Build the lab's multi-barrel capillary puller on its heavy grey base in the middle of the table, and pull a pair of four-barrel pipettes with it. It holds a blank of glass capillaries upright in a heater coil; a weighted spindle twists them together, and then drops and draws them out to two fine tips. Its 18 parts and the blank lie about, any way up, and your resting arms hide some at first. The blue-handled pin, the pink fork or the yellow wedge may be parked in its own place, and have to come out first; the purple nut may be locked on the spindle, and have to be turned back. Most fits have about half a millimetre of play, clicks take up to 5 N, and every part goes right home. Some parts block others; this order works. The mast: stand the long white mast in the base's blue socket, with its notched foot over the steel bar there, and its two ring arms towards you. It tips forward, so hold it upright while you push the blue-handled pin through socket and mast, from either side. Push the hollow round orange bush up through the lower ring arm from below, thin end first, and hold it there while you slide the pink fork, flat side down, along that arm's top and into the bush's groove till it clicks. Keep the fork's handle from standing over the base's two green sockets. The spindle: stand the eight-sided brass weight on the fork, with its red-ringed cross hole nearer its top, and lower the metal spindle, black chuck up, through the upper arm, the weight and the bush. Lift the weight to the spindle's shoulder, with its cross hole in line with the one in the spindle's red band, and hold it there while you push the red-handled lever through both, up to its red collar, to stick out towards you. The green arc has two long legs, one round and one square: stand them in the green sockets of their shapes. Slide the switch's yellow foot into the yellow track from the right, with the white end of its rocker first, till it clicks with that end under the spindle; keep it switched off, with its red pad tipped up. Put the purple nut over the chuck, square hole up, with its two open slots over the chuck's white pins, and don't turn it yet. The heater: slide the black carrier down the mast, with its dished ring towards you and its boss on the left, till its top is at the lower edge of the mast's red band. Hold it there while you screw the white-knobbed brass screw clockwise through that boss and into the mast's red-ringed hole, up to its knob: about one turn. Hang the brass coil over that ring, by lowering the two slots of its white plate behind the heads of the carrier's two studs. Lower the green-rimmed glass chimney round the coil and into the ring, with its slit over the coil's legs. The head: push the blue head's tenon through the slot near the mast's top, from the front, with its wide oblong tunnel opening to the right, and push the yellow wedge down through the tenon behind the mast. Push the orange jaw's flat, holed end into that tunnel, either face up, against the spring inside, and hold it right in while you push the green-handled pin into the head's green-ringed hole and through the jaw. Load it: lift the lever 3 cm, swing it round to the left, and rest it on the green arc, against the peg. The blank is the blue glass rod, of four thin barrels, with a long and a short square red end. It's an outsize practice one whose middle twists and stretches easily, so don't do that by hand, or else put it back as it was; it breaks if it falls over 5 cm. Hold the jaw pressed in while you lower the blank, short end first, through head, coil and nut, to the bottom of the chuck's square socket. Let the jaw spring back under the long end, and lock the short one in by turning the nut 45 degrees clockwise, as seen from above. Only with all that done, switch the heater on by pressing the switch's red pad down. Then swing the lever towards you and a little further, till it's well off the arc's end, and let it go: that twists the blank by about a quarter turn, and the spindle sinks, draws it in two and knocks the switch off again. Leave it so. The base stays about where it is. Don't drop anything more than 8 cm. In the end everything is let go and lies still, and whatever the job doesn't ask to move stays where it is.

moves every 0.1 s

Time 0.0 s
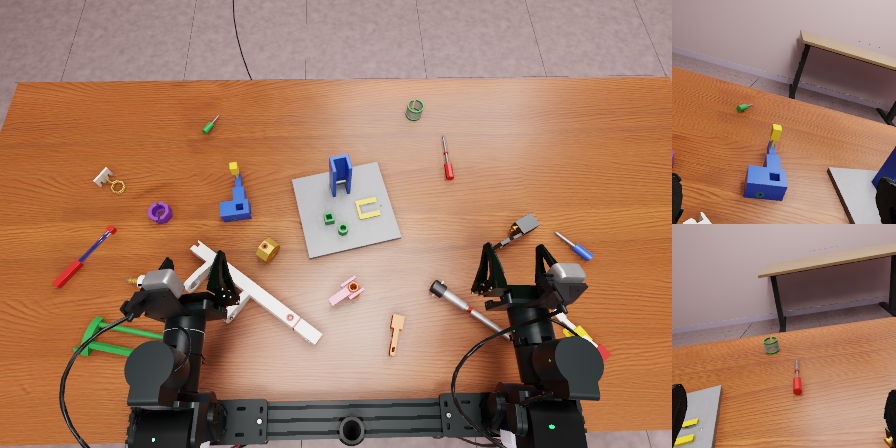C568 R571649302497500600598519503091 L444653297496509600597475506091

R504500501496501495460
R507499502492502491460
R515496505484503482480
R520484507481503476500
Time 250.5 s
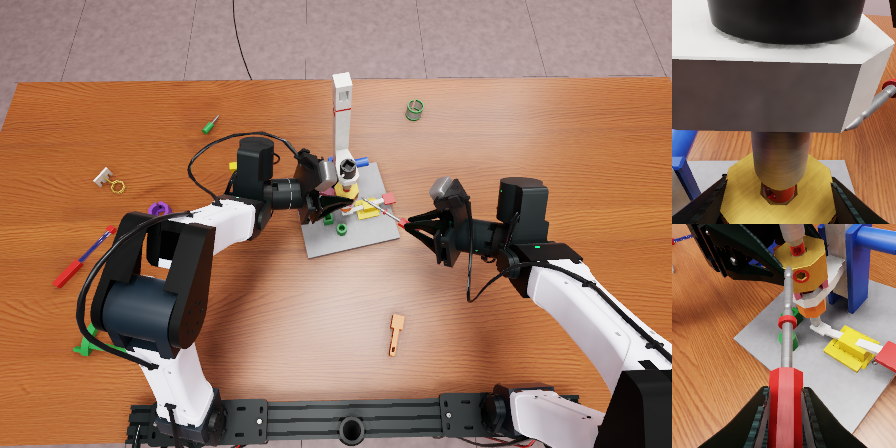C568 R532665315420547537554528580016 L508670337594528518520498402044

R500501503 L503475500505503497490
R501500503 L502475500505503497490
R500499502 L502475500506503497490
R500498502 L502475500506503497490
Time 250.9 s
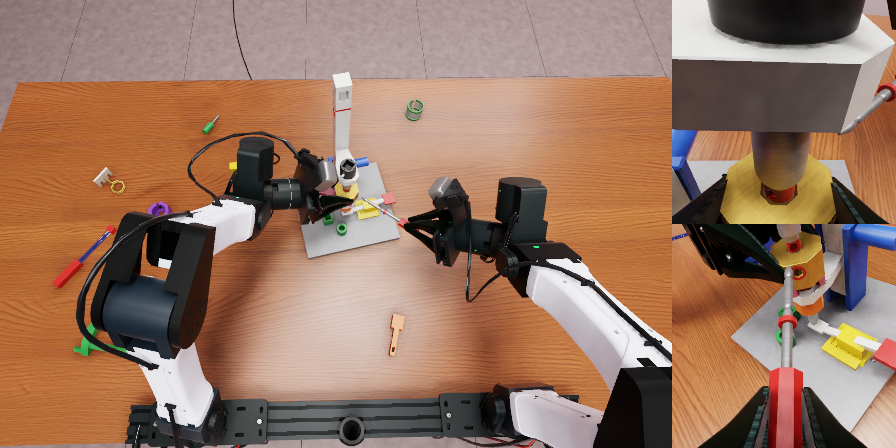C568 R532666316421548538554528579016 L508670337594528518520498402044

R500498502 L503475500505503497490
R500498502 L503475500505503497490
R500498502 L502475500505503497490
R500498502 L502475500505503497490
R500498502 L502475500506503497490
R500498502 L503475500506503497490
R500498501 L503475499505503497490
R500498501 L503475499505503497490
R500497501 L502475500505503497490
R500498501 L502475500506503497490
R500498501 L502475500506503497490
R500497501 L503475500505503497490
R500497501 L503475500505503497490
R500498501 L504468501510504496490
R500498501 L506462504514505494490
R500497501 L506460503514505494490
R500497501 L505460502512505495490
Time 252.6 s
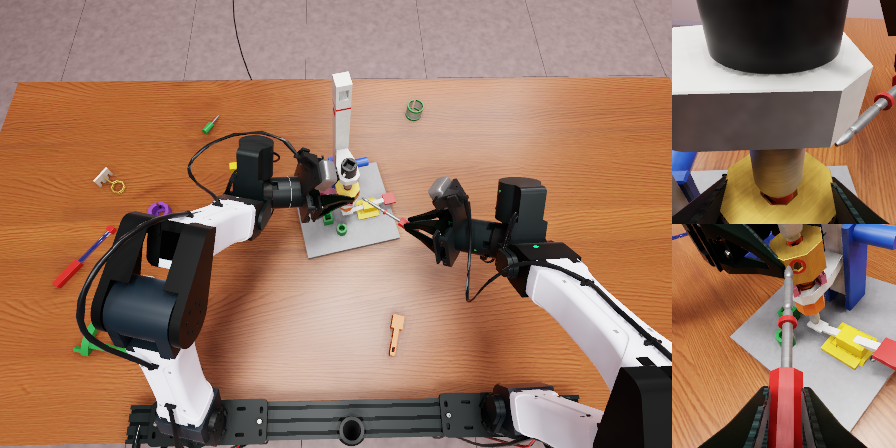C568 R532666316421548538554528579016 L508669337595525518519502402044

R500498501 L504461502510504496490
R500498501 L503458502510504496490
R500498501 L504454502511504496490
R500498501 L504452503512505495490
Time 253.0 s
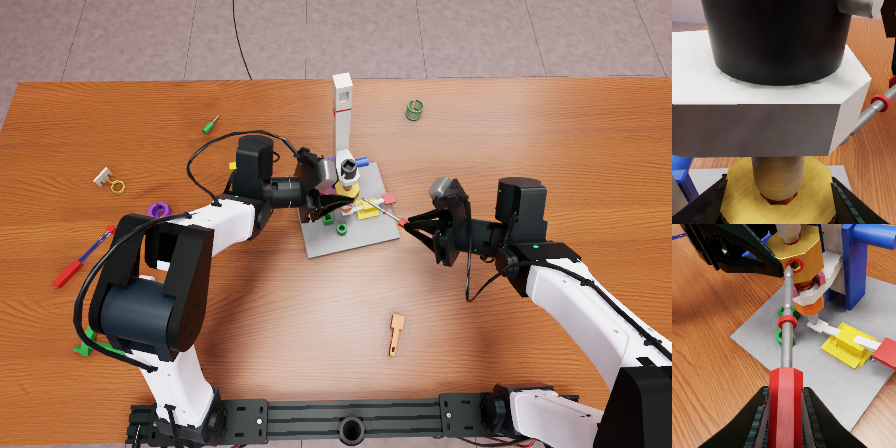C568 R532666316421548538554528579016 L508668336595526518519500402044

R500498501 L504452503512505495490
R500498501 L504455503512505495490
R500498501 L503470501508504496490
R500498501 L501483500504503497490
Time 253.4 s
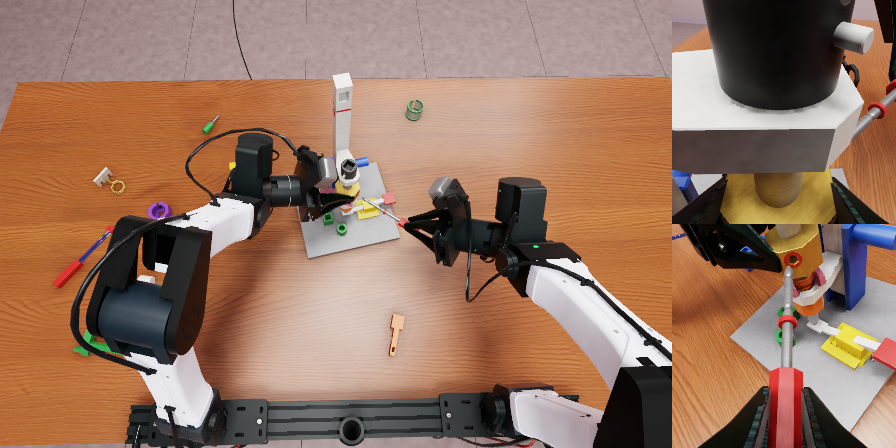C568 R532666316421548538554528579016 L508667336595526518519500402044

R500498501 L501483500504503497490
R500498501 L502482500504503497490
R500498501 L502482499504504497490
R500498501 L502482499504504497490
R500498501 L502482500505504497490
R500498501 L503481500505504496490
L503481499505504496490
